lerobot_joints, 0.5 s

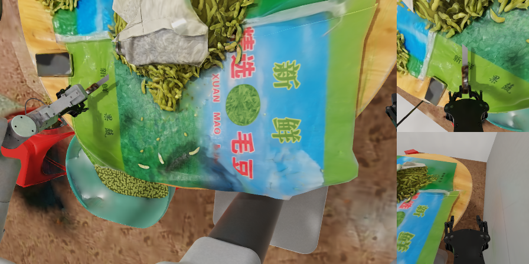R joints -3 15 22 -116 -14 54 50, 467 -339 151, 79 20 -57, 27 -96 3, 70. L joints 55 94 -29 -89 -24 29 -44, 377 538 49, 25 6 -97, -80 -55 -24, 19. Camera 524 -177 850, -23 35 -91, 5 -93 -37
{"right_j1.pos": -3.0, "right_j2.pos": 14.7, "right_j3.pos": 21.7, "right_j4.pos": -115.5, "right_j5.pos": -13.6, "right_j6.pos": 53.5, "right_j7.pos": 50.4, "right_grip.pos": 100, "left_j1.pos": 54.8, "left_j2.pos": 93.6, "left_j3.pos": -29.5, "left_j4.pos": -89.1, "left_j5.pos": -24.0, "left_j6.pos": 29.3, "left_j7.pos": -44.4, "left_grip.pos": 27}

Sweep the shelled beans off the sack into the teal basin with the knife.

{"right_j1.pos": -3.0, "right_j2.pos": 14.7, "right_j3.pos": 21.7, "right_j4.pos": -115.5, "right_j5.pos": -13.6, "right_j6.pos": 53.5, "right_j7.pos": 50.4, "right_grip.pos": 100, "left_j1.pos": 53.1, "left_j2.pos": 81.4, "left_j3.pos": -32.4, "left_j4.pos": -101.0, "left_j5.pos": -1.5, "left_j6.pos": 19.7, "left_j7.pos": -45.4, "left_grip.pos": 0}
